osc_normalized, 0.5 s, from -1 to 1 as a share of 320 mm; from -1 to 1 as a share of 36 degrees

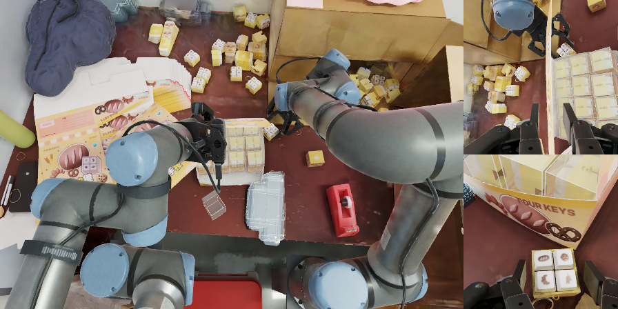R 485 -128 27, -42 52 -74, 78 63 0, 59. L 339 40 314, 58 -35 -74, -81 -10 -58, 25. Camera 20 -16 968, 36 2 -93, 8 -100 1

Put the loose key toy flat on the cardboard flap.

[-0.002, -0.001, -0.011, 0.000, 0.000, 0.000, -0.33, 0.005, -0.004, -0.005, 0.000, 0.000, 0.000, 0.41]
